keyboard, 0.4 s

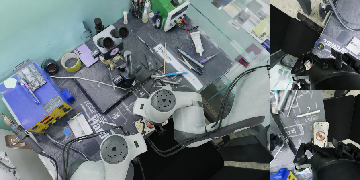R 82 883 148, 0 100 -1, 45 -1 -89, 88. L -51 848 13, 0 100 -1, -90 0 43, 80. Camera 937, 0 95 32, 100 0 0

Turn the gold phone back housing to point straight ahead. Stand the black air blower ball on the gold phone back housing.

R> f2 L> f1 x1
